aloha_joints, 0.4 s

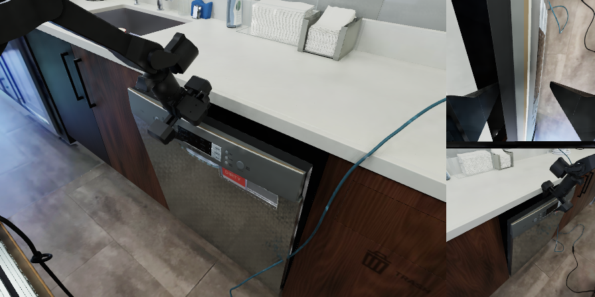R joints 3 130 92 -26 1 93, 528 27 -67, 46 1 -89, -89 0 -46, 86. Camera 122 -410 332, 60 49 -63, 64 -77 1
[0.055, 2.261, 1.611, -0.452, 0.017, 1.620, 1.00]

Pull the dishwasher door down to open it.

[0.058, 2.208, 1.514, -0.429, 0.018, 1.625, 1.00]
